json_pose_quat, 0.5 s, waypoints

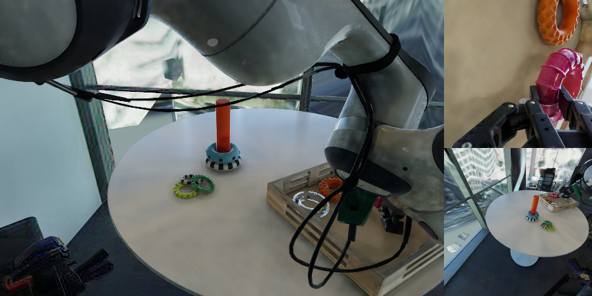R 774 -266 62, 60 36 -72, 61 37 70, 27. Camera 203 -438 458, 55 69 -48, 78 -63 0
{"arm": {"position": [0.774, -0.266, 0.062], "rotation": [0.187, 0.455, 0.807, 0.327], "gripper": 0.027}}

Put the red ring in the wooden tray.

{"arm": {"position": [0.782, -0.269, 0.049], "rotation": [0.194, 0.459, 0.798, 0.339], "gripper": 0.000}}
